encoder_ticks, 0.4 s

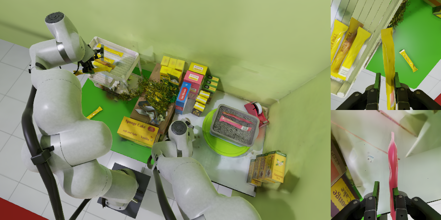R joints -63 -12 110 -151 26 153 43, 311 34 62, 0 -1 -100, -29 -96 1, 27. L joints 4 5 32 -107 -3 112 100, 481 584 323, 2 1 -100, -88 -48 -2, 27. Camera 107 26 1134, 33 12 -93, 34 -94 0
1329,1908,3303,328,2339,3789,2538,27,2090,2105,2416,836,2014,3323,3189,27

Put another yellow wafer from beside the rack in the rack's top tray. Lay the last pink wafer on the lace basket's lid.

1328,1914,3303,326,2336,3792,2541,27,2150,2321,2368,1099,1917,3239,3412,26
